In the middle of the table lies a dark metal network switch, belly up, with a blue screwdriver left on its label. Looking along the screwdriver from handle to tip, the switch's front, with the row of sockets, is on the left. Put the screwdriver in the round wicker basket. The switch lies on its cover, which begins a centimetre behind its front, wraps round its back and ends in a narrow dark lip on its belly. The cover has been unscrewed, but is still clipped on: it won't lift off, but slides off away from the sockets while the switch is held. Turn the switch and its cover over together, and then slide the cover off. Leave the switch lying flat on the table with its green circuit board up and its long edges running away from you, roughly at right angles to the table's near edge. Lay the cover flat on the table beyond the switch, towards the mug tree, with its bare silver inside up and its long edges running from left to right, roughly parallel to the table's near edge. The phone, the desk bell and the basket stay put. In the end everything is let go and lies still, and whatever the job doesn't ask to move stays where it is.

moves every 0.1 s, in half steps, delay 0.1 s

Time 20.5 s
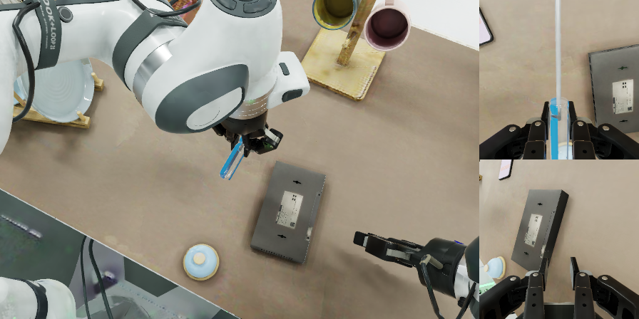C566 R556668291444570543579561504030e563553172 L503659330500600499588500453022e411555263

L463466570
L459468574
L454468584
L463470570
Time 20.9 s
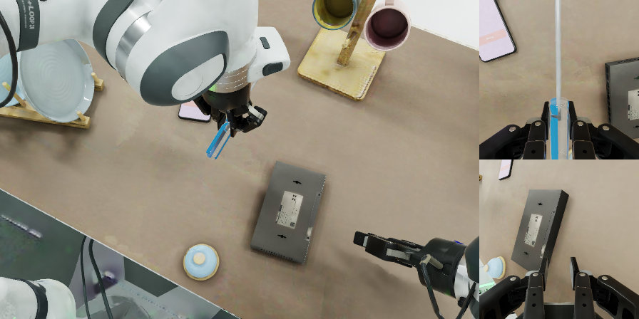C566 R556668291444570543579561504030e563553172 L497657339501600498588499453022e410555264

L461472574
L460476580
L454478591
L465480577
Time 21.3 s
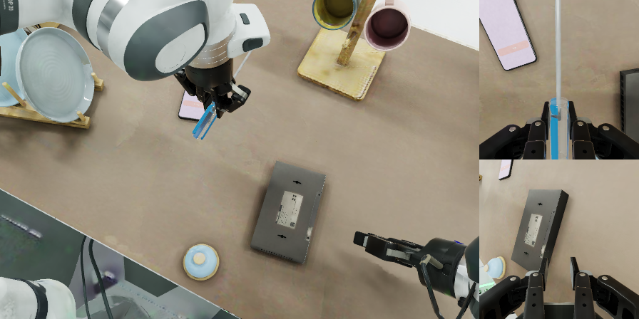C566 R556668291444570543579561504030e563553172 L491655347502600498588498453022e409555266

L463484583
L460484586
L453484597503500505490
L462484580503500505490
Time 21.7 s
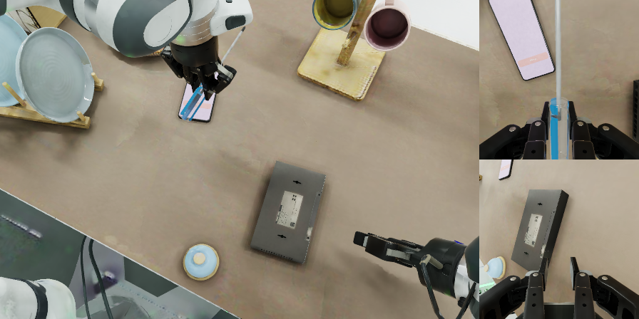C566 R556668291444570543579561504030e563553172 L485655357502600498588497453022e410555269

L459486584503500505490
L457486588503500505490
L450488598505500506490
L460488580504500507490
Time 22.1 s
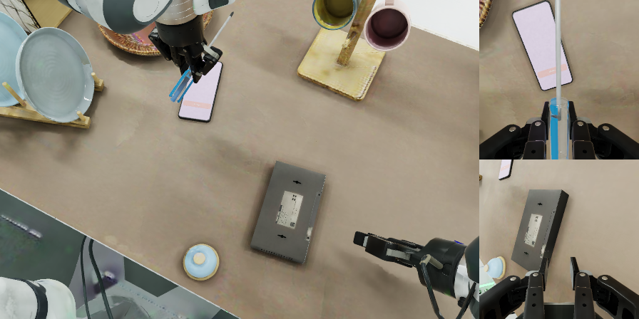C566 R556668291444570543579561504030e563553172 L479655368503600498589497454022e411556273

L457490583502500507490
L456490587502500507490
L448490599502500507490
L457490581502500507490
